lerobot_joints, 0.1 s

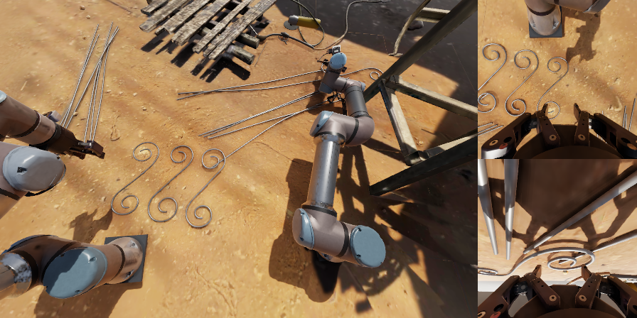R joints 69 -3 18 -155 -101 10, 1024 -732 13, 63 -47 -62, 59 81 -1, 87. L joints 75 -113 127 -106 -88 -12, 352 473 228, 5 2 -100, 4 100 2, 60. Camera 81 -12 788, 38 -6 -92, -7 -100 3
{"right_j1.pos": 68.7, "right_j2.pos": -3.4, "right_j3.pos": 17.8, "right_j4.pos": -154.5, "right_j5.pos": -101.5, "right_j6.pos": 9.9, "right_grip.pos": 99, "left_j1.pos": 75.5, "left_j2.pos": -112.9, "left_j3.pos": 126.9, "left_j4.pos": -106.2, "left_j5.pos": -88.5, "left_j6.pos": -11.7, "left_grip.pos": 69}

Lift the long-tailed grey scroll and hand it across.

{"right_j1.pos": 68.8, "right_j2.pos": -2.8, "right_j3.pos": 16.9, "right_j4.pos": -154.4, "right_j5.pos": -101.5, "right_j6.pos": 10.0, "right_grip.pos": 100, "left_j1.pos": 75.5, "left_j2.pos": -112.9, "left_j3.pos": 126.9, "left_j4.pos": -106.2, "left_j5.pos": -88.5, "left_j6.pos": -11.7, "left_grip.pos": 69}
